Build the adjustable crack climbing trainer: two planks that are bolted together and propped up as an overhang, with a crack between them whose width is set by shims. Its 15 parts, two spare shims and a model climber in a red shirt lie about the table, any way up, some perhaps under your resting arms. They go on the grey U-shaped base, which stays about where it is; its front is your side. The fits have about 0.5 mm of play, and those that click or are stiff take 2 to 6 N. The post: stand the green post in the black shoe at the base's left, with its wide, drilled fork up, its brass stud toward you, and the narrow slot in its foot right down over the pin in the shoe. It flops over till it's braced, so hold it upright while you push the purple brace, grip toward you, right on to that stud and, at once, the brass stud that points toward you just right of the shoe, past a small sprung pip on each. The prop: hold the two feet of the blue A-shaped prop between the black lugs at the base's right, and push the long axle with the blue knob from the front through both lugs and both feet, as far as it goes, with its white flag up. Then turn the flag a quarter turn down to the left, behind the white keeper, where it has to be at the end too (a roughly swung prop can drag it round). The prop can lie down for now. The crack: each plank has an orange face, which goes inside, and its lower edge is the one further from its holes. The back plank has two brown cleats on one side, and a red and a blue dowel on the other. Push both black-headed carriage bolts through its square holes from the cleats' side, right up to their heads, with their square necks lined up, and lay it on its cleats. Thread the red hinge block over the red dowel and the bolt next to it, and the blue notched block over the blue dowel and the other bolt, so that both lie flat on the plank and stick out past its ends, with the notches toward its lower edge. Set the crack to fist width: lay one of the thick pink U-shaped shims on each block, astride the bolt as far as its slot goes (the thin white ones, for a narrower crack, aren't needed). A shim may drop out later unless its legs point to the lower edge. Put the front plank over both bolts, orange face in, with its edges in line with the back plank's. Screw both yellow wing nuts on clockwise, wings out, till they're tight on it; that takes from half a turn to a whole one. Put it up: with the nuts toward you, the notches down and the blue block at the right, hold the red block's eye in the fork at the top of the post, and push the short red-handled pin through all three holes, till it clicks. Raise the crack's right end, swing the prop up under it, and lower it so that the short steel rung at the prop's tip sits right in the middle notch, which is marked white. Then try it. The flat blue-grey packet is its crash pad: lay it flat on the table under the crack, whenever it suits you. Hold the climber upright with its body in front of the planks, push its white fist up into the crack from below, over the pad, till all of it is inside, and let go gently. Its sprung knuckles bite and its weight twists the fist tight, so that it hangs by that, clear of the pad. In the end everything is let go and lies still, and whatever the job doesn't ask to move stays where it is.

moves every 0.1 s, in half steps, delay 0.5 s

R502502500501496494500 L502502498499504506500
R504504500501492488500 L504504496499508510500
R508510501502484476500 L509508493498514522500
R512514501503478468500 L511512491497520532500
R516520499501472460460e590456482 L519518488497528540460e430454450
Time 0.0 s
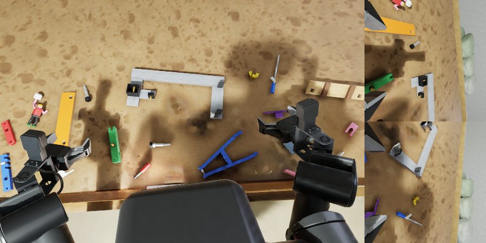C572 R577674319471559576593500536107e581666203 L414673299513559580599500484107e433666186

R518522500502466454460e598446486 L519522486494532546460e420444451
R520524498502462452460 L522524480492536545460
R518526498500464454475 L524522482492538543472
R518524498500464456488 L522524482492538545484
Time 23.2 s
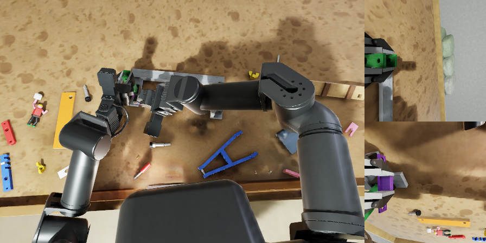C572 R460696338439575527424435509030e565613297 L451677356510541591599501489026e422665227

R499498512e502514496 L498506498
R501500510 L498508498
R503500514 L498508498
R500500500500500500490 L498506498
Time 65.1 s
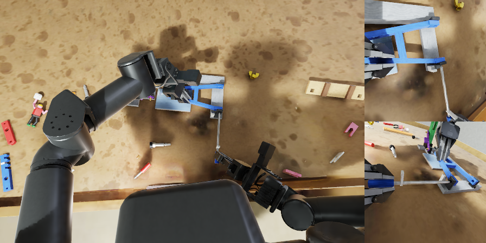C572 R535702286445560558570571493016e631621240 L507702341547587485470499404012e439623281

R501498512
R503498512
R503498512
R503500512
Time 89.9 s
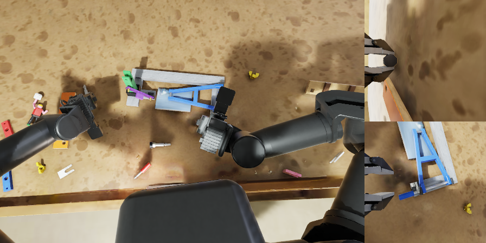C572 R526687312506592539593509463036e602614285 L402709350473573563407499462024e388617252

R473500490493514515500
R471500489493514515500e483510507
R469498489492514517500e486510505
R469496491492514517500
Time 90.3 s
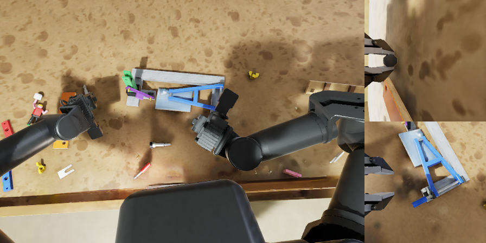C572 R519685309495594533583523449036e599616286 L402709350473573563407499462024e388617252

R471498491491514515500
R473502490491512515500
R475502492493512515500
R475504492491514513500
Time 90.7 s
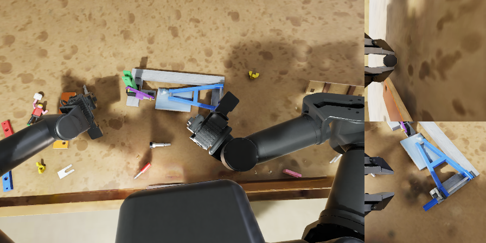C572 R514686307488595529575528440036e597619286 L402709350473573563407499462024e388617252

R471504491489516515500
R471504491488516517500
R473506490489516515500
R471506489487516515500
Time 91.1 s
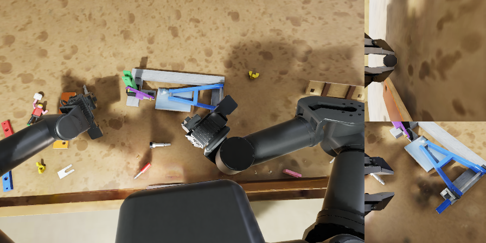C572 R508685305480595524564532430036e595624285 L402709350473573563407499462024e388617252

R467506489486516517500
R467508491484520517500
R467512487482520519500
R461514487480522520500
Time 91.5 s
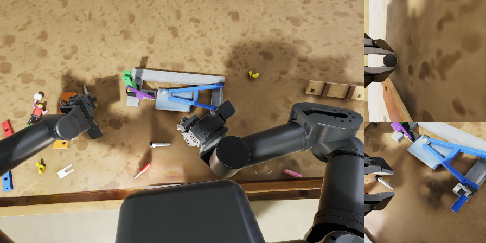C572 R503686304473594520553532422036e593630283 L402709350473573563407499462024e388617252

R461518485476524520500
R457522486472526522500e463576439
R459528486468530523500e460578426
R467532483470526519500
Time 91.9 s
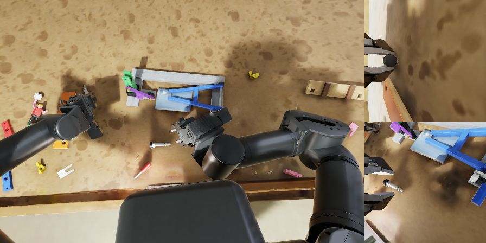C572 R497688301464592514539528412036e589639279 L402709350473573563407499462024e388617252

R477530488475520516500
R488522495483514511500
R496516498487510507500e483526460
R498508500494504503500e488518475
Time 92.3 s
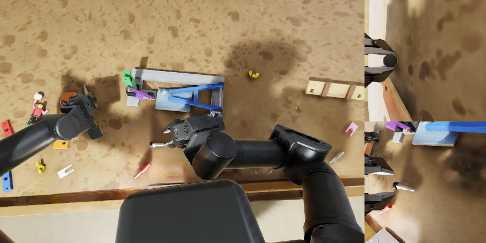C572 R489691299453588506519517403036e584651270 L402709350473573563407499462024e388617252

R496506498
hold
hold
hold
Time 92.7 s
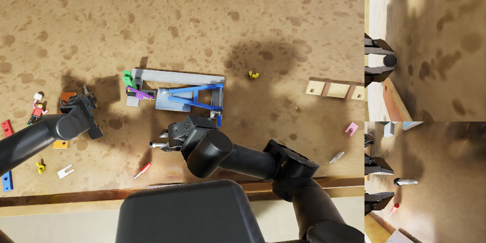C572 R485696297444583499506502400036e579659261 L402709350473573563407499462024e388617252

hold
R494512503
R488526505502500500500
R486538503
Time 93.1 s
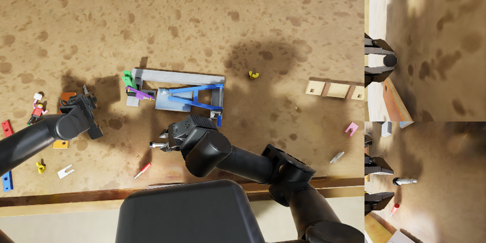C572 R484697297444583497504500400036e577661258 L402709350473573563407499462024e388617252

R484542501502500498500
R486538499
R488532497
R492528497
R492524497
R496514498
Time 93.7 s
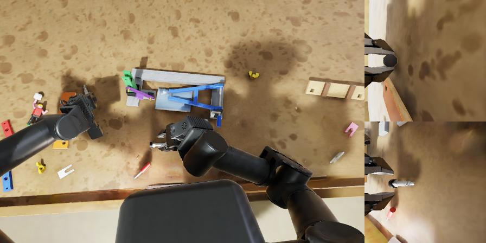C572 R482702298443582499504501400036e576662256 L402709350473573563407499462024e388617252

R498506498
R500502498500500500463
R500502498500500500463
R500502498500500500476
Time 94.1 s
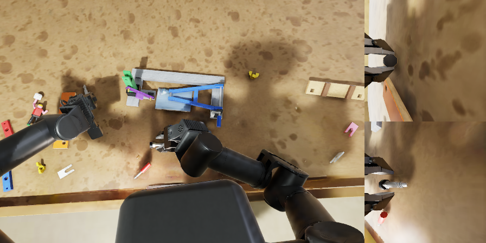C572 R479709298444583499504502400036e574664255 L402709350473573563407499462024e388617252

R500502498500500500488
R500502498500500500488
R500500498500500500488
hold
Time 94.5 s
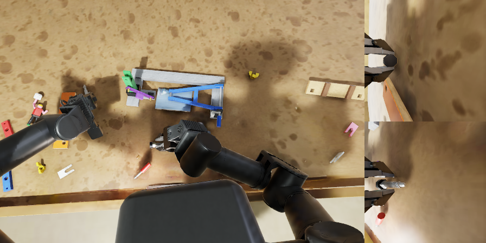C572 R479709298444583499505502400012e574664254 L402709350473573563407499462024e388617252

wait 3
R500486500
R500472500
R498468504506496501490
R497476506512492501490
R500484504522482502490
R498484504530476503490
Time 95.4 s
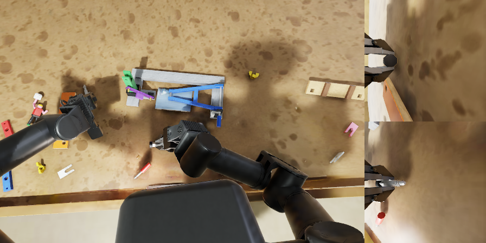C572 R479709298444583499504501400012e574664254 L402709350473573563407499462024e388617252

R500488502532474501490
R498488502532474501490
R498488502532474499490
R498488502532474499490
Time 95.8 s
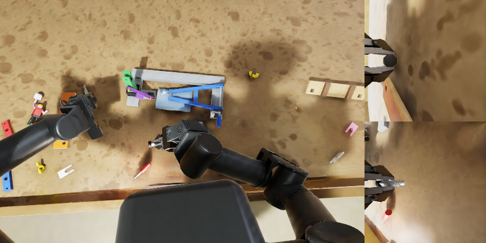C572 R478704298443582502511509401012e576662256 L402709350473573563407499462024e388617252

R496490504530476499490
R498492504530478497490
R498490502530478497490
R498492502528478496490
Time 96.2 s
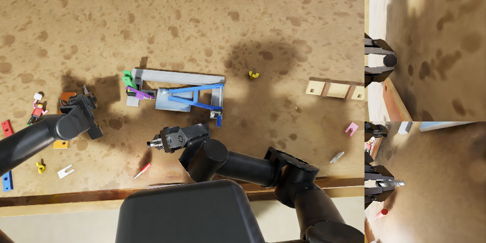C572 R478702298441581509527529408012e582660257 L402709350473573563407499462024e388617252

R498494504526480496490
R498494504524482496490
R498494502522484496490
R498494502520486496490
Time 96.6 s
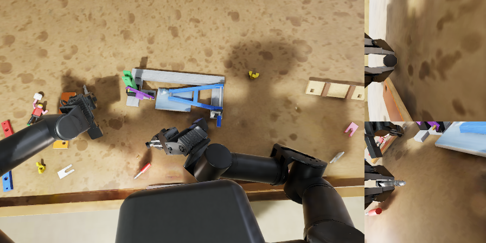C572 R477700298440579516542548423012e587657260 L402709350473573563407499462024e388617252

R496494502520484496490
R496494504522484496490
R498496504522486496490
R500498502520486496490
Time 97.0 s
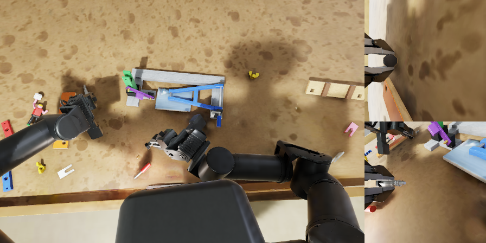C572 R476698298440577522553559439012e589654262 L402709350473573563407499462024e388617252

R500498504520486496490e504482518
R499498506521488494490e502484518
R498498504521486492490
R498498502521484494490
